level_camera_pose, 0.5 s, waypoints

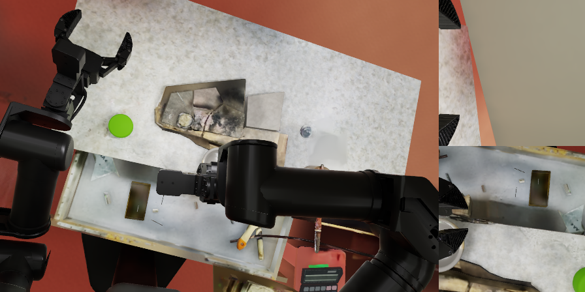R 140 779 -65, -3 100 0, 9 0 100, 26. L -91 758 313, 34 29 90, 93 4 -36, 105. Camera 860, 23 97 3, 97 -23 0
R535695234497600500509500600026 L477689328534529590593504464105

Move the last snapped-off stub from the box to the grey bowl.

R516716219501600501577499563028
